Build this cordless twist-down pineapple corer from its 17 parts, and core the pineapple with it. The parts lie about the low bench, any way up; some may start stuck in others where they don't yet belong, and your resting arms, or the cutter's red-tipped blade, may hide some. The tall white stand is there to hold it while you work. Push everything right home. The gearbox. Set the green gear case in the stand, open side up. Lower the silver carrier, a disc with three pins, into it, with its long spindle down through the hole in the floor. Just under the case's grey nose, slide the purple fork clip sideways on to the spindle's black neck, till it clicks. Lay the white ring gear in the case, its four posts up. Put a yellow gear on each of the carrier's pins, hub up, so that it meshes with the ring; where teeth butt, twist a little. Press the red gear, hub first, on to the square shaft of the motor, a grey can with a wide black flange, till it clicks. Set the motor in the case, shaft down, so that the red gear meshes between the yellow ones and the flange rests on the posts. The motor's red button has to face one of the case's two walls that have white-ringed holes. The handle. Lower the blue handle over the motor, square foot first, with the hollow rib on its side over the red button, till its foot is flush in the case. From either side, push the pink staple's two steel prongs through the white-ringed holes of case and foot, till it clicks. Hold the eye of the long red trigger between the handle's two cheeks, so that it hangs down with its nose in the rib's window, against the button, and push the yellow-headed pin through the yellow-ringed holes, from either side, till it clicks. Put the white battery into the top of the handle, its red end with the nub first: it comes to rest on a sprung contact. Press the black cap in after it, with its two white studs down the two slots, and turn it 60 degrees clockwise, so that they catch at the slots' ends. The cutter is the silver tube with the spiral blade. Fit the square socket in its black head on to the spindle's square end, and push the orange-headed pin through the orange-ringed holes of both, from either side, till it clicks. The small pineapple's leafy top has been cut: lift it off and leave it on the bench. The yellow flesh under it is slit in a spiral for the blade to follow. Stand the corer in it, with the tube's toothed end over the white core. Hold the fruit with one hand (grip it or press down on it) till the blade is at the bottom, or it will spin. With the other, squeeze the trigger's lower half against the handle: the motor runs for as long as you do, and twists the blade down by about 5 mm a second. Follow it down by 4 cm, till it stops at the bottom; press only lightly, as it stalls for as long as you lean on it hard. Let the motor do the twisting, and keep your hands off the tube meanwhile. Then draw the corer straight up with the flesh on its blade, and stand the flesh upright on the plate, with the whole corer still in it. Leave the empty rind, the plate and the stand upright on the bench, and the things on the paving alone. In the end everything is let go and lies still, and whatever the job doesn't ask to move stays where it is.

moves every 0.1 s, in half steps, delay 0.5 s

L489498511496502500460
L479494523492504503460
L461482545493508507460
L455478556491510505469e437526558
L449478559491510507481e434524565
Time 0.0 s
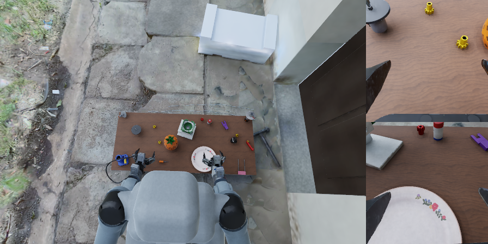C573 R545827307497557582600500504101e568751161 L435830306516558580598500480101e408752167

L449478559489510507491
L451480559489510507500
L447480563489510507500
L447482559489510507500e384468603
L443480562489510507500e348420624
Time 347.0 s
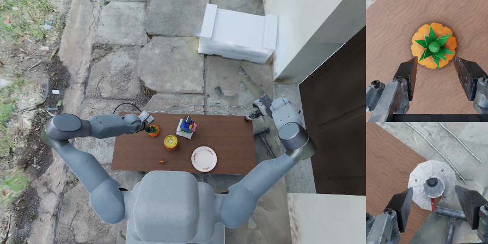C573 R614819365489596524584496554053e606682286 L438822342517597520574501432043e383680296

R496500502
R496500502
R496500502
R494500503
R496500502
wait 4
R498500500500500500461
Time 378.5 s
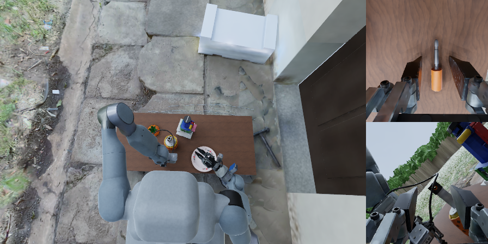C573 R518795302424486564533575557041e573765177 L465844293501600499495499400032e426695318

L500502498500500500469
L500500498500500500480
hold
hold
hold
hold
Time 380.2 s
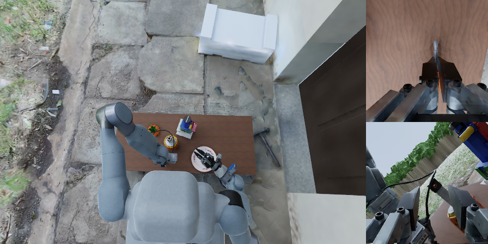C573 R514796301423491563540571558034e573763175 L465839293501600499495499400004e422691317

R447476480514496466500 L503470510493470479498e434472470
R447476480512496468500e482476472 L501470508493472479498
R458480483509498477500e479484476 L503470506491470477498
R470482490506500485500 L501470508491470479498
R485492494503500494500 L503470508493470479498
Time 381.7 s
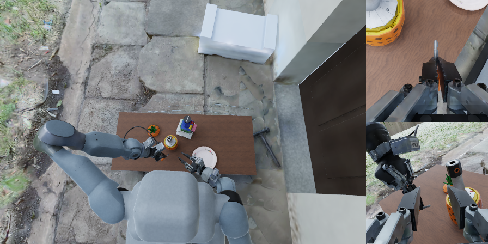C573 R493791293424521561565529570034e570753163 L468816295553585501551469420004e375682289

L505478505493470477498
L506484503491470477498e469538443
L506488501489472477498e473538449
L507488505491472477498
L507490507491470479498
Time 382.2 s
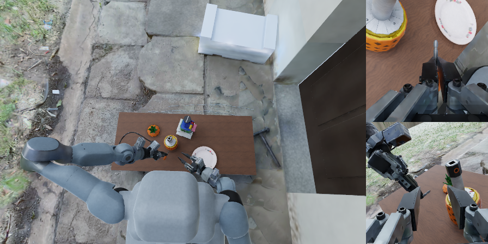C573 R493791293424521561565529570034e570753163 L471808296569571513562450440004e361688272

L504492503491470479498
L506490503491472477498
L506492503491472477498
L505492505491472477498
L506494501491472477498
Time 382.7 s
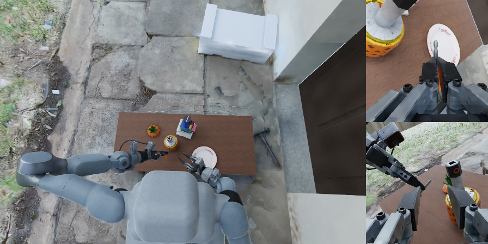C573 R493791293424521561565529570034e570753163 L473805297577558528564433462004e355696261

L506494503491472479498
L506494501491472479498e503542506
L508490501493472477497e504548500
L508492501491472477497
L508492501491472477497
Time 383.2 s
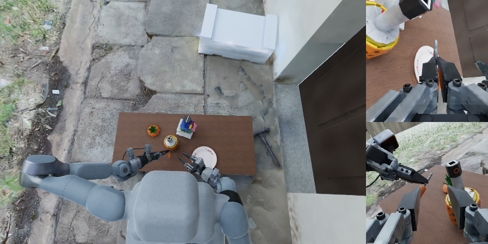C573 R493791293424521561565529570034e570753163 L476802298578543546555418483004e355703260

L508490503491472477497
L510492501491474477497e505566479
L510490501493472477497e495578430
L503490506491470477497
L499498504494480487497
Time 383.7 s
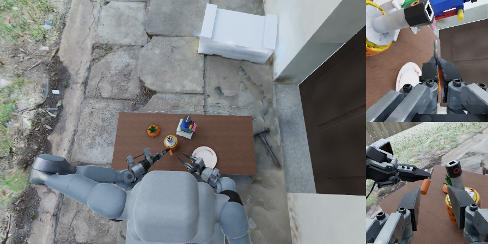C573 R493791293424521561565529570034e570753163 L479800300570532563540408502004e356714261

L498500502499492494497e498520472
hold
hold
hold
hold
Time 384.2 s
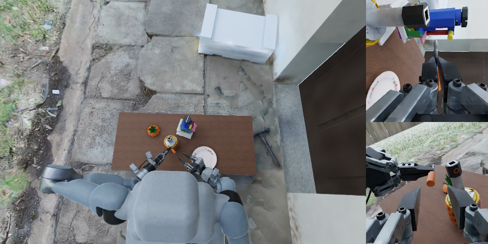C573 R493791293424521561565529570034e570753163 L482797300560525576520403515004e357728253

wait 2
R491504505498504500500
R481506510498508498500
R470506516498512500500
R466504518498512502500
R469504514496510502500
R477504511498506500500
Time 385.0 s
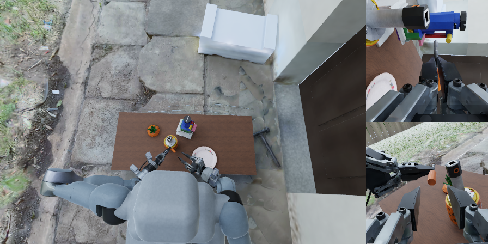C573 R493791294425522562566529569034e568753163 L482797300560524576519403515004e357730250

R481504508e499508506
R485504510e503510510
R487506508498502500500
R489506507
R489504505
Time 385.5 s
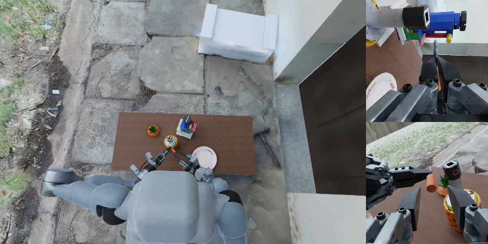C573 R487793298431524568572530563034e561755162 L482797300560524576519403515004e357730250

R491504507500500500465
R491506507500500500466
R494504503500500500477
R498504500500500500488
R498502500500500500488
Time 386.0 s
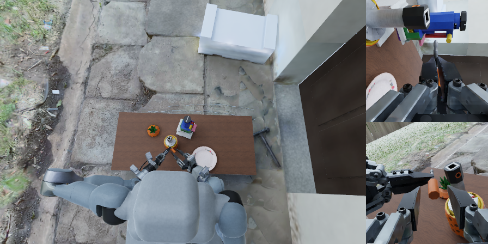C573 R484793300432524569573530562034e560757164 L482797300560524576519403515004e357730250

R498502500500500500488
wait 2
L502498498500502500518
L502498498500502500518
L500498500500500500514
L495502505500498502505
L495502505
L496502502
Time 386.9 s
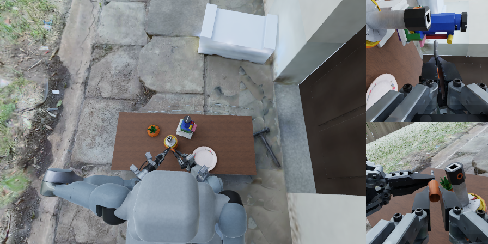C573 R482794301432524569573530562012e559759165 L482798300560524576520403515006e357730250

L496502502
L494502503
L494502501
L482496486
L473492475
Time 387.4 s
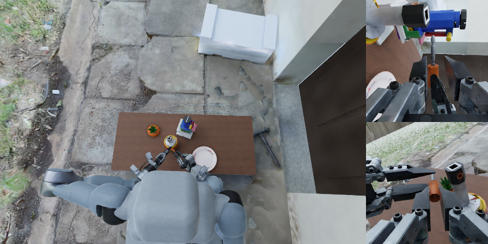C573 R482794301431524569573530562012e559759165 L483797300560524576520403515021e357729250

L472496471e485474462
L479498476e487480463
L480498486
L485498492
L489498493
L489498491
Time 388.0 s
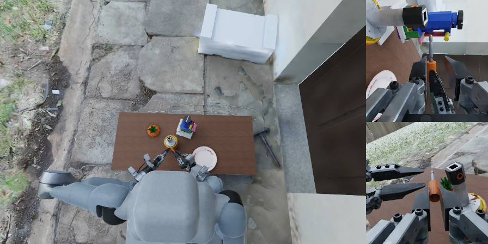C573 R482794301432524569573530562012e559759165 L480796296560524576520403514021e356727248

L487498490
L486500488e493486479
L489500491e496490480
L490502499
L494502503
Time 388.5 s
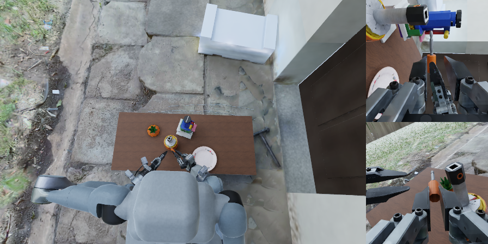C573 R482794301432524569573530562012e559759165 L476794293560524576520403515021e354723242

L496502502
L497502504
L497500504
L497500504
L497500504
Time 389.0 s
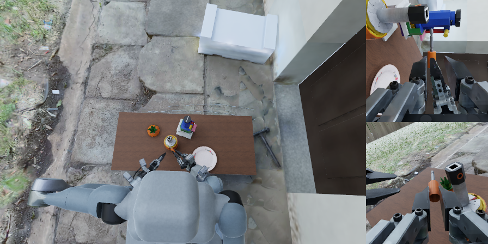C573 R482794301432524569573530562012e560759165 L475794290560524576520403515021e353721240

L497502504
L495502505
L496502502
L496502502
L496502502
L496502502
R512504500502496498490 L498498512501500506540
R522508501505492495490 L501494522503502512540
R547518506511484491490 L508478545508506519540
R564522508515478488490 L510472561511508527540
R554520509511486489490 L508470547510506517531
R552520510511486489490 L510472545510506517518
R557520505515480488490e541510535 L511478553509508527506e500500500
R556520511513486488490e528512529 L510470549510506519500e500504496
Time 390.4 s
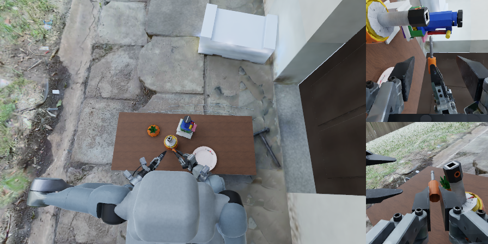C573 R486795300428523565569526568012e564760167 L475794294560529575529405514061e353720241

R556520511513486488490 L510468549510506519500
R561522506515478488490 L511478555509508527500
R552520510511486489490 L512470547510506517500
R535514510505492493490 L512468549510506519500
R525508503505492495490 L513474559512508529500
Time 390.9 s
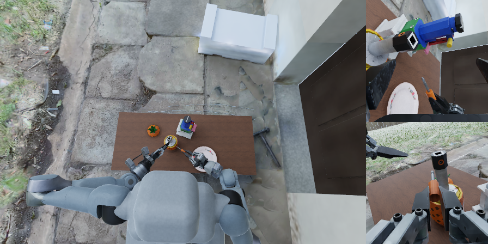C573 R500800302421523556560511579012e577762175 L476789307558534574548412503092e352718243

R521506507505494495490 L512468549512506517500
R508502503 L513476541510506517500
L516488544510508529500
L530488545514510532500e530556547
L535500534514510532500e537564550
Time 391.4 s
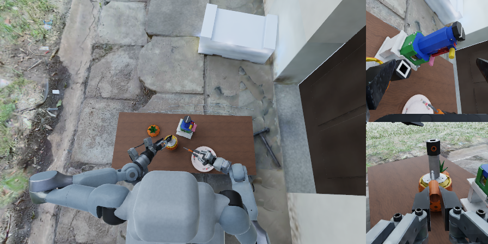C573 R510804302416525548550500587012e584762181 L477785319554543573567426494092e354722247

L538518517512510531500
L541526509512510533500
L545534502510510533500
L547534502510512533500
Re490506497 L543534503510512533500
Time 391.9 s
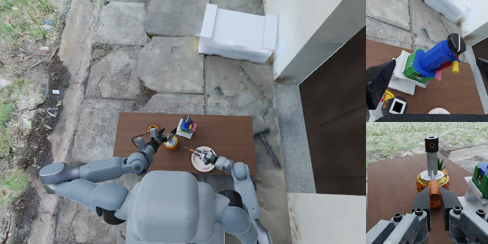C573 R510804302416525547549499587012e585762183 L481783328548549573582445482092e360731257

Re490506497 L539530503510510529500
L527522503506506519500e543534525
L520518501506504517500e536530516
L518518502504504516500
L520518499504504514500
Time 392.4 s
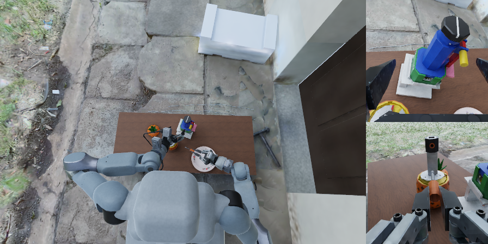C573 R511804302415525547548499587012e585762183 L489788330541553574591471471092e372745270

L512514502503504512500
L512512500503504510500
L506508503503502508500e516516498
L510508501503502508500e518520498
L510510501501502508500
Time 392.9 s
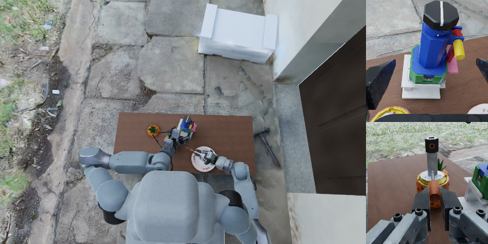C573 R511804302415525547549499587012e584763183 L495792331535556575593489465092e383752277

L510510501501502508500
L504506501
hold
hold
hold
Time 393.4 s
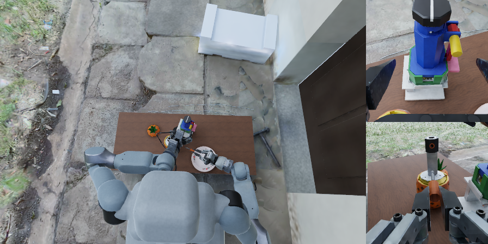C573 R511804302415525547549499587012e584763183 L498794332533556576592498462092e388756279

L503508510
L506514517
L512524531502498502500
L515526538e520518498
L512524533e515518494
L505522528
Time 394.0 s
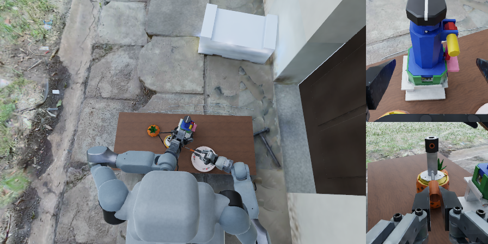C573 R511804302415525547549499587012e584763183 L498795332532557576592500461092e390757280

L507518523
L507514521
L504508520
L504506518
L504506516e507512493
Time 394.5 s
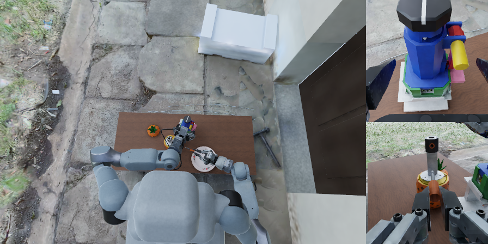C573 R511804302415525547549499587012e584763183 L502801339531556577592502462092e394759280

L504504516e507512491
L503510512
L503510512
L503506506
hold
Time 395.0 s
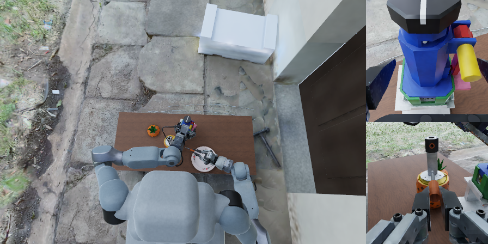C573 R511804302415525547549499587012e584763183 L503803344531556577592502462092e395760281

hold
hold
hold
hold
L500500500500498500495
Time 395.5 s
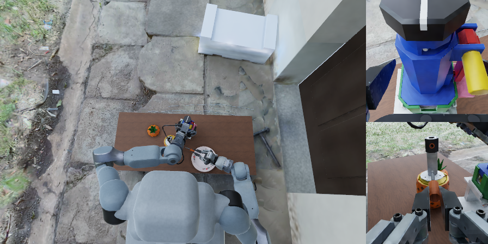C573 R511804302415525547549499587012e584763183 L504805345530556577592502462092e396761280

L500500500500500500495
L500500500500500500492
L498500502500500500492
L498500502500500500492
L498500502500500500492
L498500500500500500492
L496500500500500500492
L496500502500500500492
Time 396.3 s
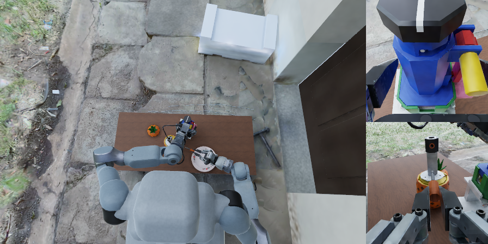C573 R511804302415525547549499587012e584763183 L504805345531556577593501462084e397761280

L498498500500500500492
L500498500500500500492
L500498500500500500492
L498498500500500500493
L498498500500500500494
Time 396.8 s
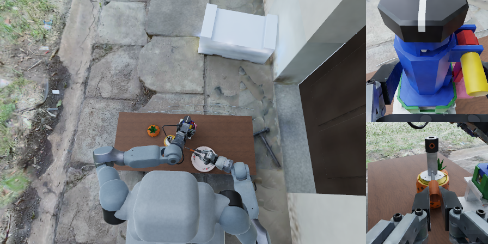C573 R511804302415525547549499587012e584763183 L504805345531556577593501462071e396761280

L498498500500500500495
L498498500500500500495
L498498500500498500506
L500500502
hold
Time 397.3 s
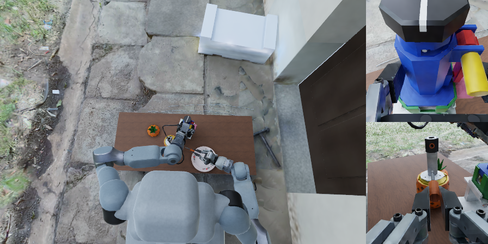C573 R511804302415525547549499587012e584763183 L504805345531556577593501462065e396761280

hold
hold
L500496500
L500492500
L500484500
L500474502
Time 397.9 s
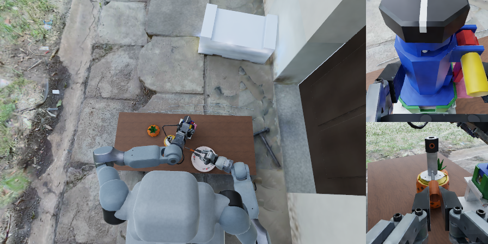C573 R511804302415525547549499587012e584763183 L504805345530556577593501463065e397761280

L502464502
L503454506
L505448505
L505444507e504504500
L505440505e506504499
L504440503
L506452501
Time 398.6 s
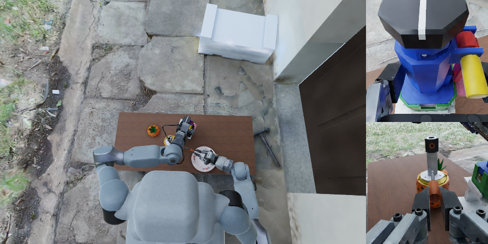C573 R511804302415525547549499587012e584763183 L503802344529558576593501463065e397761281

L507458505
L505474505
L503482506
L502486504
L502486504
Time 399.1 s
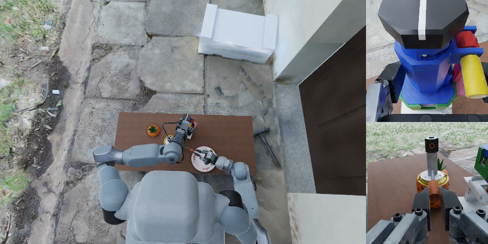C573 R511804302415525547549499587012e584763183 L503792345529558576593501463065e398761281

L502486504
L502486504
L502486504
L501488506
L500492504
L500496502
hold
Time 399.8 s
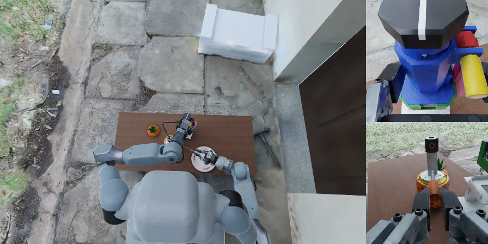C573 R511804302415525547549499587012e584763183 L503790345530558576593501463065e398761282

hold
R491496505498506500490 L500478500
R483492508498510502490 L500460500500502500500
R474486505498512502490 L495450493502516500500
R476490505496512502490 L486454484502530500500
R474486503498510502490 L473460479500534500500e401408498
R476488505498510502490 L475460477500536500500e401396494
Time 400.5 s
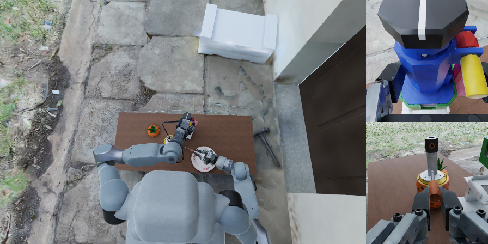C573 R511804303417526549550499586012e583763182 L503788345530557577593502463065e396758282

R474486505498510502490 L473460477502538502500
R474488505498512502490 L473466475500536502500
R474488505498512502490 L471466477500534502500
R474488503496510502490 L471460481502536502500e437406464
R484490502498506502490 L470462484502536502500e447408462
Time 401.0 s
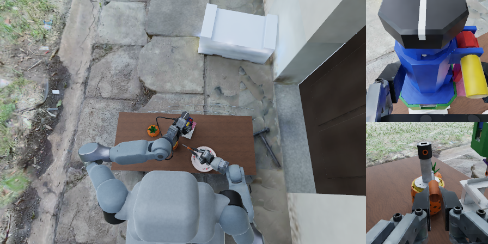C573 R505801305422525557559502581012e577764178 L500777342548557567581501441065e382745281

R492494499e485500494 L470466486500534502500
L470470486498534502500
L470468486500534500500
L468466490500532500500
L468464490500534500500e488460485
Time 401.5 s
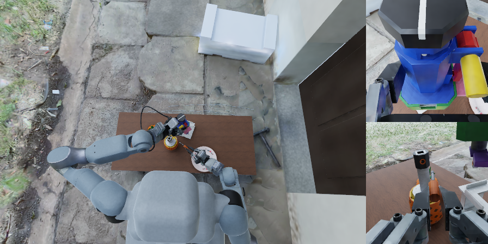C573 R500799307427525563566504575012e571764174 L495769336568558546555502416065e364724272

L470462490500534500500e493464495
L468466490500534500500
L472472487498534500500
L472478487498534500500
L474490487498534498500
